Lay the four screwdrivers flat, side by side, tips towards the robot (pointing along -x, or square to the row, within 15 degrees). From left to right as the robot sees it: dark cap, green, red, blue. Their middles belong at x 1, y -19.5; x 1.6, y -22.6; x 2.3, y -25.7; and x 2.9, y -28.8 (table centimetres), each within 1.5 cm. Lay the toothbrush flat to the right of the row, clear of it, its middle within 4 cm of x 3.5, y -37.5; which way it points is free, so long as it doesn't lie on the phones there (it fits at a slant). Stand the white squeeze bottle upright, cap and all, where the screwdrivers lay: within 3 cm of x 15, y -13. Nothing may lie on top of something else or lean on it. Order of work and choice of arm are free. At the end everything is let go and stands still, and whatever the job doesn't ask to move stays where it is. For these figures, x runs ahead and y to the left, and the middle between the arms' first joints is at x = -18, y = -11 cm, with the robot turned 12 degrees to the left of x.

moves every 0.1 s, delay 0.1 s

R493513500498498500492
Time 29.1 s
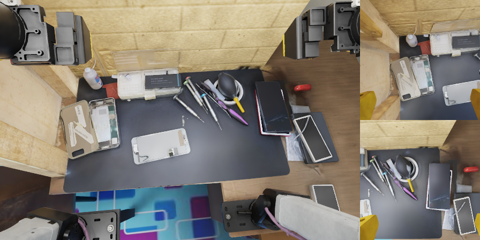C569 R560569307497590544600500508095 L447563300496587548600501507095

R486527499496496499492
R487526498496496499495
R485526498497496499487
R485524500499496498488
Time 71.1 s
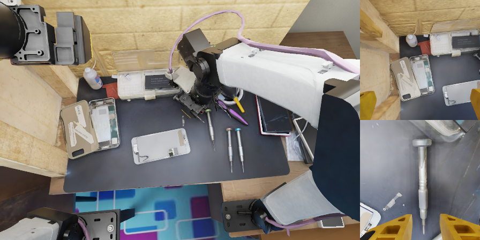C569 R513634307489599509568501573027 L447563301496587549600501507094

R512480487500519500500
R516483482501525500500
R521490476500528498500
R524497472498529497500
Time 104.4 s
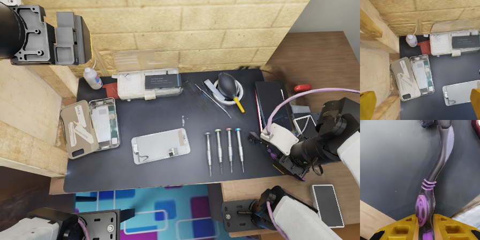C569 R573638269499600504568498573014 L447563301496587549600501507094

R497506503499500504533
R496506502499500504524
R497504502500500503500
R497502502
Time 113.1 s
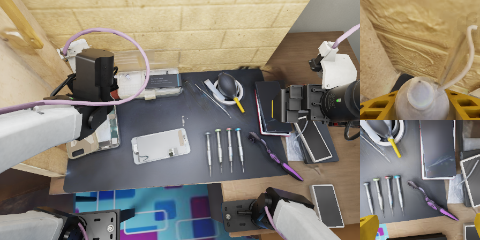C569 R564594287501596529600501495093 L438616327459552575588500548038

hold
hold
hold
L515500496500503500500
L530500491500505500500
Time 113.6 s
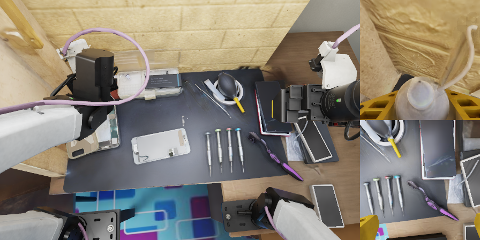C569 R564594287501596529600501495093 L438616327459551575588501548038

L530500491500504500500
L532501487500504499500
L530503485499503499500
L534502483499503500500
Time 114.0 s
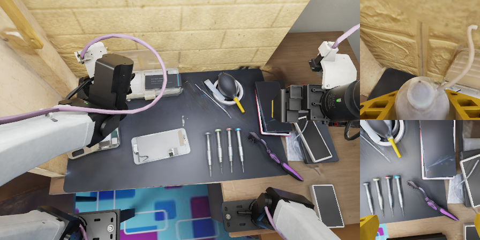C569 R564594287501596529600501495093 L450615324465550579591500541038

L528502485
L527502487499502500500
L529501488500501500500
L535501488500502500500
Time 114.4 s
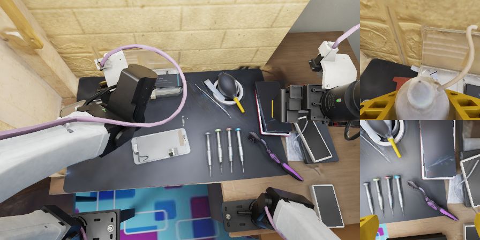C569 R564594287501596529600501495093 L461615320469551581593500536038

L529503490
L527507491497502501500
L528510490497502502500
L535510490497503503500
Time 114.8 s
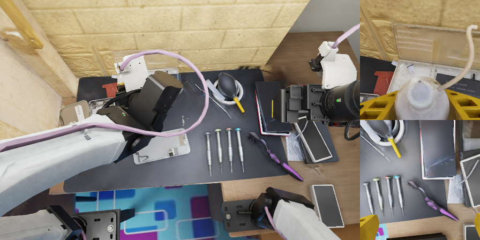C569 R564594287501596529600501495093 L473613318475549583595497530038

L530509491497503502500
L528509493497502502500
L529508495497502503500
L536509495497503503500
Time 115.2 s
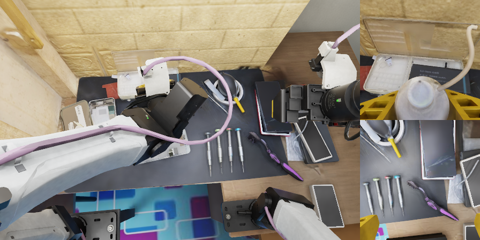C569 R564594287501596529600501495093 L486613317480550584597497525038

L529510494497503503500
L527510495498503504500
L528511496498503504500
L536511497498504504500
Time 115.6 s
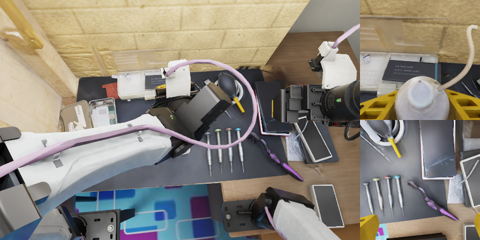C569 R564594287501596529600501495093 L498614316485550585598497519038

L529511496498503504500
L524519497498502504500
L517526499497501504500
L516531499497501505500
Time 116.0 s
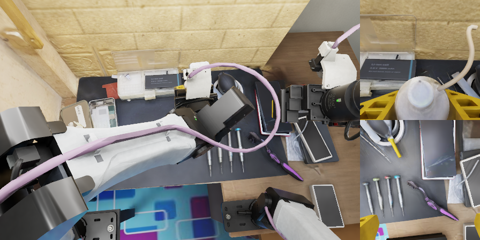C569 R564594287501596529600501495093 L509616316489550586599497514038

L509530499498501503500
L506526499
L502522501
L499524500
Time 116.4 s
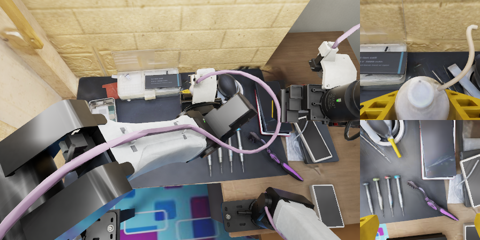C569 R564594287501596529600501495093 L512621316490550586599498513038

L497525499498500503500
L495523497498500504500
L494524496498499504500
L493525496497500504500
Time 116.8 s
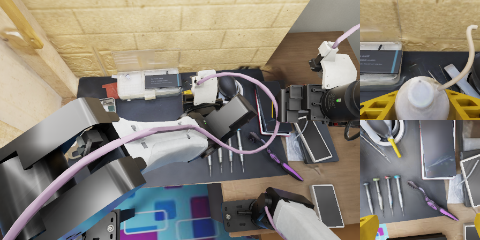C569 R564594287501596529600501495093 L513623317491549586599496513038

L492526496497499505500
L492524496497500505500
L493522495497500504500
L493519495498500504500
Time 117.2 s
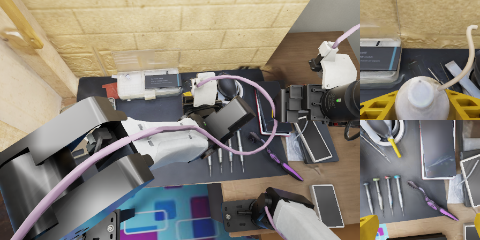C569 R564594287501596529600501495093 L513626317491550586599496513038

L493518495497500504500
L492518496497500505500
L492518496497499505500
L493518495497500505500
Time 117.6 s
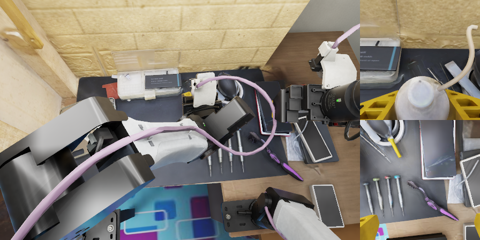C569 R564594287501596529600501495093 L513626317491549586599496513038

L493516495497500505500
L494510497498500503500
L497503499
hold
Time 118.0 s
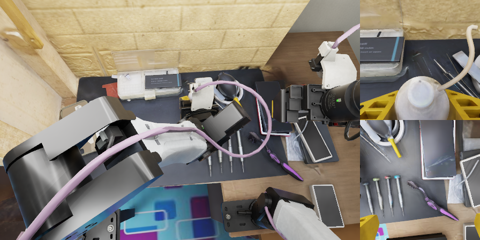C569 R564594287501596529600501495093 L511630316489551585599500513038

hold
hold
L500499500500500500526
L500499500500500500526
L500499500500500500516
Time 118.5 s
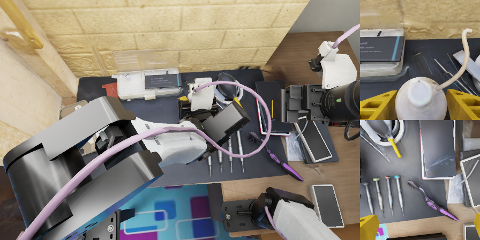C569 R564594287501596529600501495093 L511630316489551585599500513062

hold
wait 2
L502491485
L504482471
L501463459500499500509
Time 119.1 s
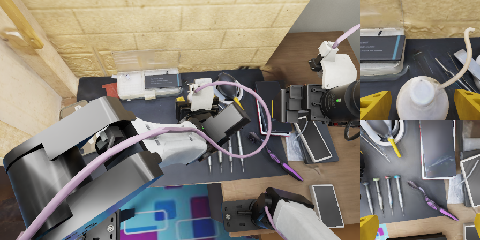C569 R564594287501596529600501495093 L511630313489552585599502512063

L497445455501499499509
L486431463502497499519
L478428470501496500515
L477437478500496501516
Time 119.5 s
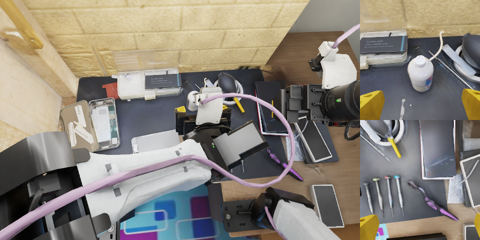C569 R564594287501596529600501495093 L512612300492551586600499510085

L480446482500497501509
L484468488500497503505
L490484492499498503500
L494492496
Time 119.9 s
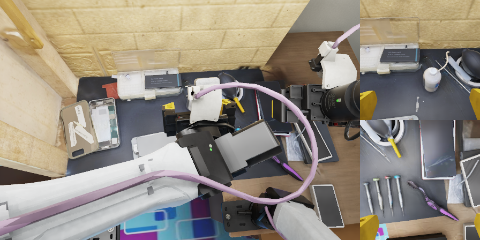C569 R564594287501596529600501495093 L507601296489551585599500512093

L497493499
L500491500
L501490500
L502491501
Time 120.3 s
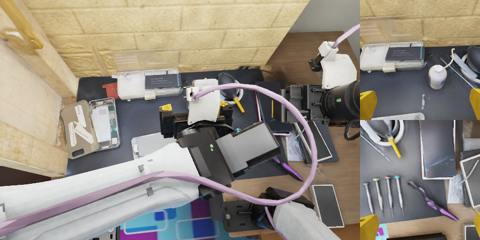C569 R564594287501596529600501495093 L506600296488552585599502513093

L501494500
L500496500
L500498500
L500498500
